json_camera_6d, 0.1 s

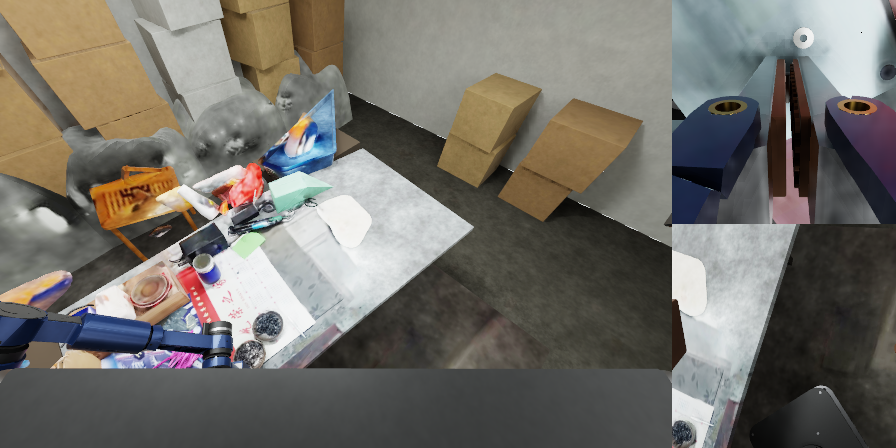R 508 20 385, 1 8 100, 78 62 -5, 75. L -279 534 882, -1 63 77, -15 -77 62, 2. Base. Camera 1049, 0 -63 -78
{"right": {"position": [0.508, 0.020, 0.385], "rotation": [0.621, -0.782, 0.058, 0.784, 0.618, -0.054], "gripper": 0.075}, "left": {"position": [-0.279, 0.534, 0.882], "rotation": [-0.988, 0.113, -0.102, -0.152, -0.766, 0.624], "gripper": 0.002}, "base": [0.000, 0.000, 0.000]}

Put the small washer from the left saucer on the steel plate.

{"right": {"position": [0.508, 0.021, 0.385], "rotation": [0.621, -0.782, 0.058, 0.784, 0.619, -0.055], "gripper": 0.075}, "left": {"position": [-0.279, 0.537, 0.885], "rotation": [-0.988, 0.113, -0.102, -0.152, -0.766, 0.624], "gripper": 0.000}, "base": [0.000, 0.000, 0.001]}
